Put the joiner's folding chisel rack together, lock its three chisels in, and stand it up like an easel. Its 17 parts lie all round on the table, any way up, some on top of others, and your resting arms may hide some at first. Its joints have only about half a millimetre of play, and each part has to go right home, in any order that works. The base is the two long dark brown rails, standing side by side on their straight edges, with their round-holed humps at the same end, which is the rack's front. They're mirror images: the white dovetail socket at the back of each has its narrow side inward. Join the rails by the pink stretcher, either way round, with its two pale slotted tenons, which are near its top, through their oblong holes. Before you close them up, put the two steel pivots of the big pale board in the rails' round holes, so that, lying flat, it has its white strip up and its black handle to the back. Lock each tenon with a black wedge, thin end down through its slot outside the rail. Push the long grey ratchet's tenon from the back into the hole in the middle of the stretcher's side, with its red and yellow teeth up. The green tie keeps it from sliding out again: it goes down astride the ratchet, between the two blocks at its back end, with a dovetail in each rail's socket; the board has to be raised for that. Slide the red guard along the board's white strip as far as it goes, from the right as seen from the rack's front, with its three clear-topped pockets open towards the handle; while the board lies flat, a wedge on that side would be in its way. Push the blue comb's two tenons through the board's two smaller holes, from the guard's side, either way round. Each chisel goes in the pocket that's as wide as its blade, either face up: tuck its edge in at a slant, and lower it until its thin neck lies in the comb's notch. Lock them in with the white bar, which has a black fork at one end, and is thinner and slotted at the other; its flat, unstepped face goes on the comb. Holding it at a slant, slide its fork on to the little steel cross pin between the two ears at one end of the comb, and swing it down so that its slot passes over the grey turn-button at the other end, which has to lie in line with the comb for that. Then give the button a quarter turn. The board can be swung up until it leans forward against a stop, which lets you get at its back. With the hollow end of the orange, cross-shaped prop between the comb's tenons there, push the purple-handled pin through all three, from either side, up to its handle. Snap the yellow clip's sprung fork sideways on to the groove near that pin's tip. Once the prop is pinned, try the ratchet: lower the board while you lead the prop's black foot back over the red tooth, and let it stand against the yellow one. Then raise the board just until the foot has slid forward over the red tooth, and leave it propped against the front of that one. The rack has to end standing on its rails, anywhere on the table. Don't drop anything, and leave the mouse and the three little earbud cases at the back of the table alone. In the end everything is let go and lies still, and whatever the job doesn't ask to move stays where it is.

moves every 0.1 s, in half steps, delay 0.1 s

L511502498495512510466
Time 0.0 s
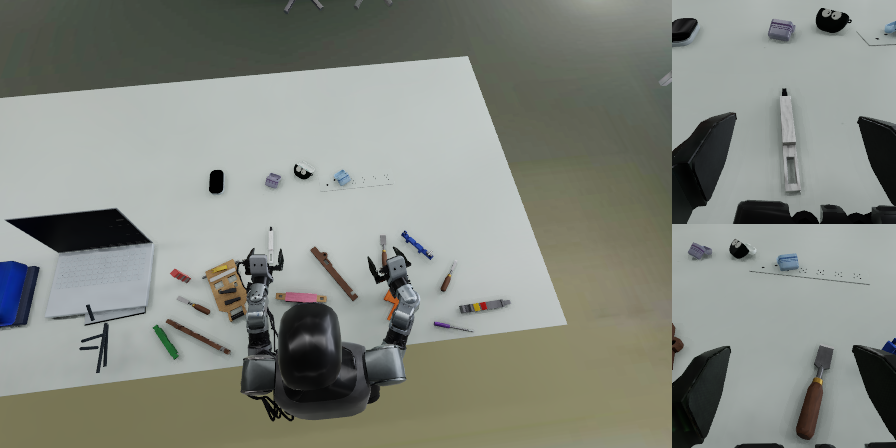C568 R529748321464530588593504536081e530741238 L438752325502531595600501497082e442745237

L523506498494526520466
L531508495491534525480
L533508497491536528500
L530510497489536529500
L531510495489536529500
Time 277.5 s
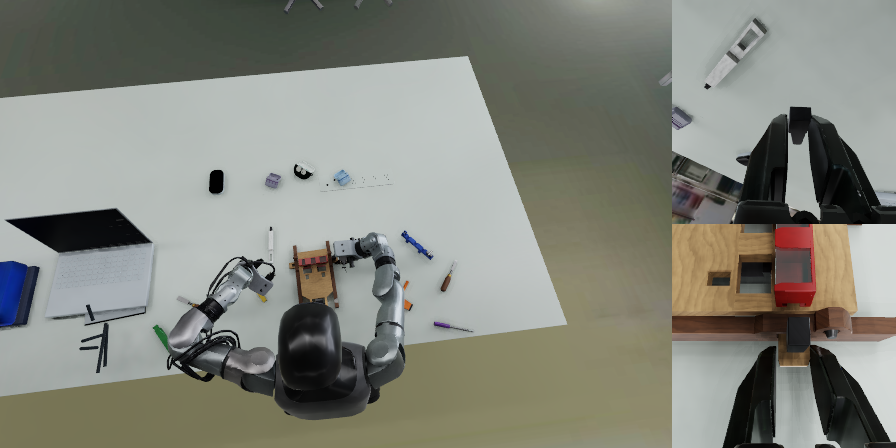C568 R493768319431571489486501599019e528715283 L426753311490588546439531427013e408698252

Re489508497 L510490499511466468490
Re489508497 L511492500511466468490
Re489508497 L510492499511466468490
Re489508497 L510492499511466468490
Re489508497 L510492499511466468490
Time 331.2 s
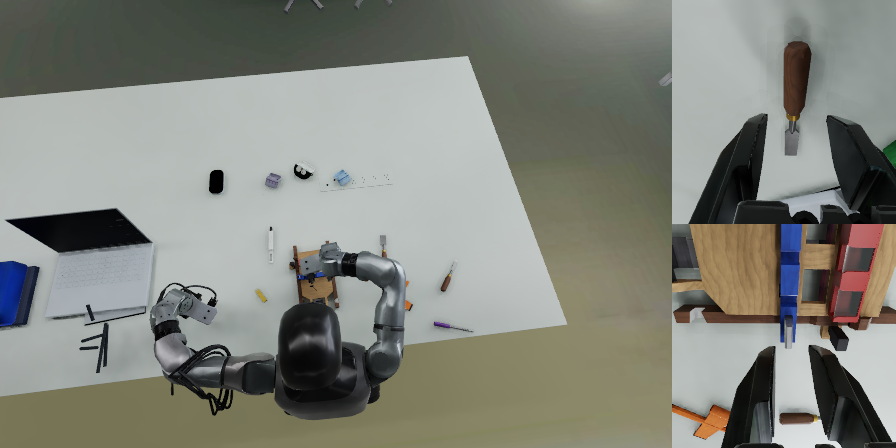C568 R491752307499600502485498599020e523683288 L383763280486599505459499409039e406701240

L490488507506496503500
L490488510506496503500
L490486510506496503500
L488486511506496503500
L491488511507496502500
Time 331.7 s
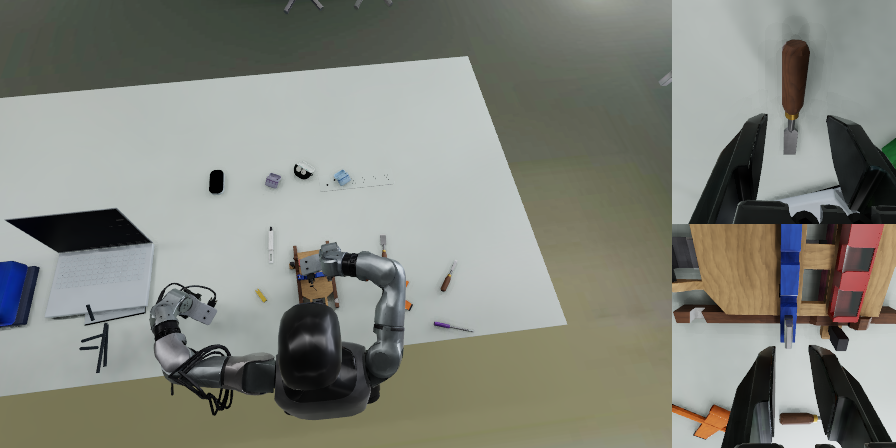C568 R491752307499600502485498599020e523683288 L383763279486599504459498409039e406701240

L491488511507496502500
L490488510506496503500
L490486510506496503500
L490486510506498503500
L491500511507498502500
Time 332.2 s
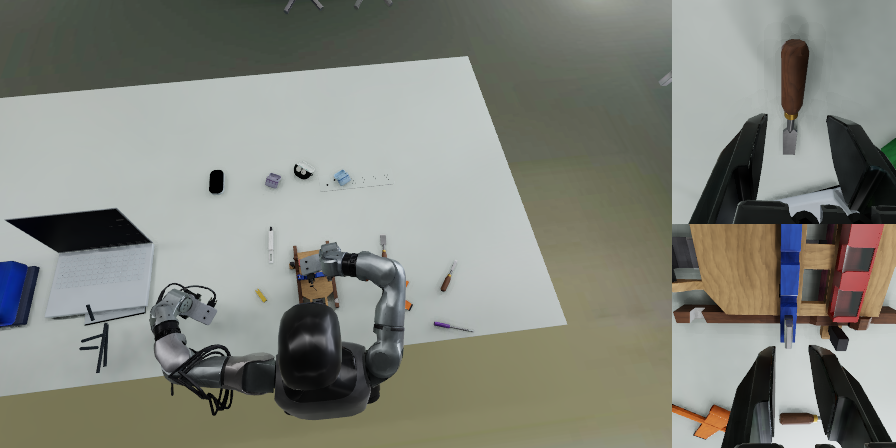C568 R491752307499600502485498599020e523683288 L382763279486599504459498409039e406702240

L491512511506496503500
L488518511506496503500
L487514510504496504500
L486510508504496504500
L487506507504496504500
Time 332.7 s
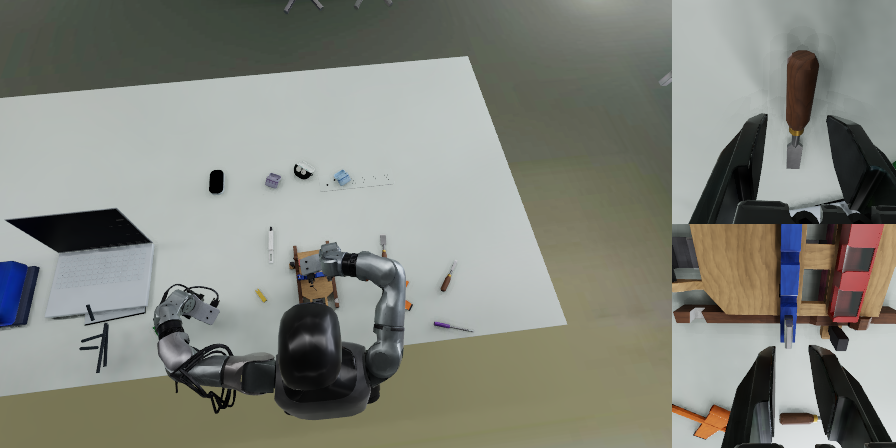C568 R491752307499600502485498599020e523683288 L383768280486599505458499409039e406704241

L487506507506496503500
L487506507506496503500
L487502507504496502500
L488494508503496503500
L490494507
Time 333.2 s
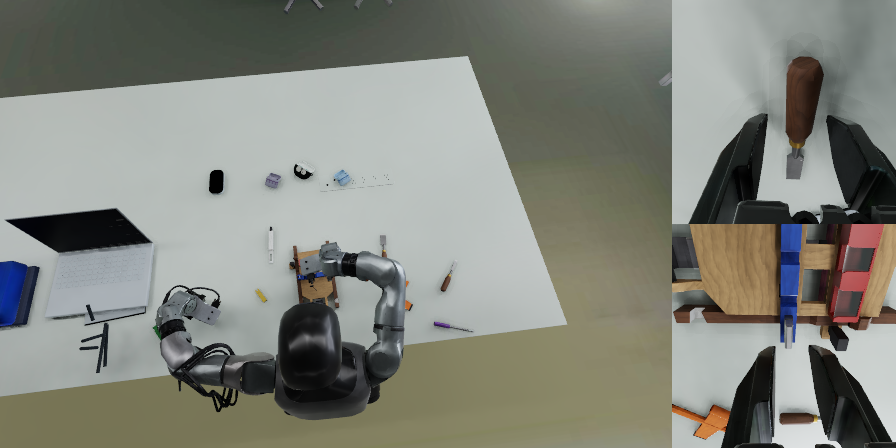C568 R491752307499600502485498599020e523683288 L382771280486599506459499409039e406706242

L491492505
L491492505
L491492505504496502461
L491492505504496502461
L491492505504496502476
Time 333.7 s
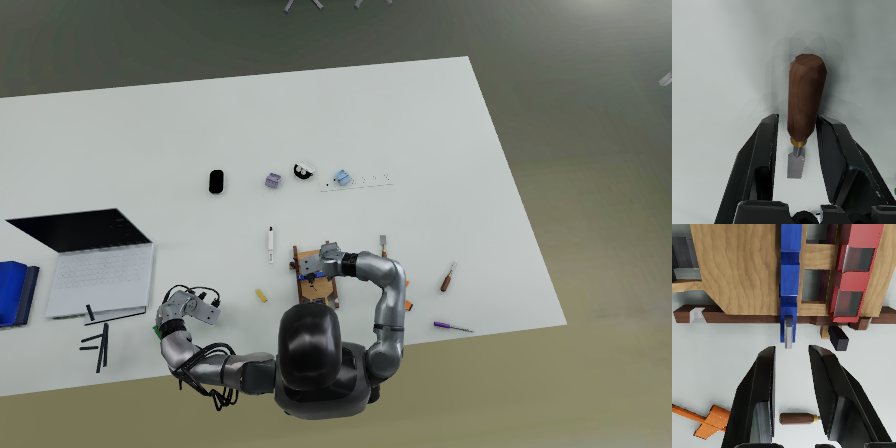C568 R491752307499600502485498599020e523683288 L382771280486599506459499409017e406706242

L490492504503496503484
L491492503503496503484
L491492503503496503484
L491490503
L490486504
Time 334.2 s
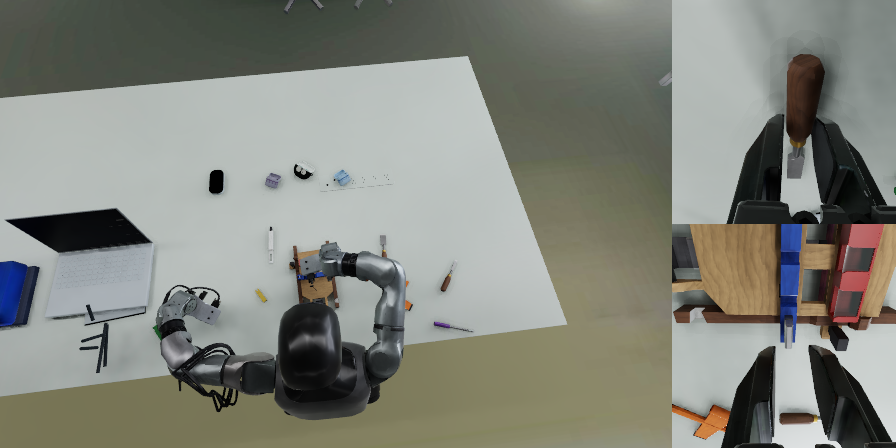C568 R491752307499600502485498599020e523683288 L382771280485599506459499409017e406706242

L491486505
L491488505
L491488508506496500490
L491488508506496500490
L491488508
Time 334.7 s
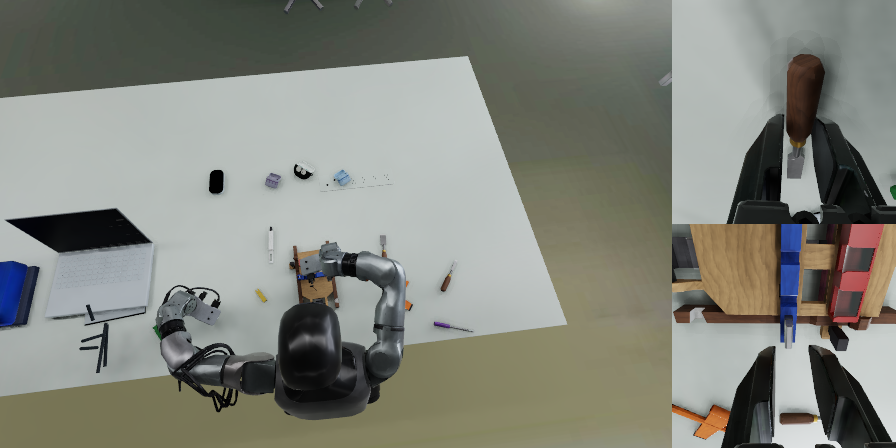C568 R491752307499600502485498599020e523683288 L382771279485599504459498409017e406706242

L490488510504496502490
L490488510504496502490
L490488510504496502490
L491490505
L491490508504496502490
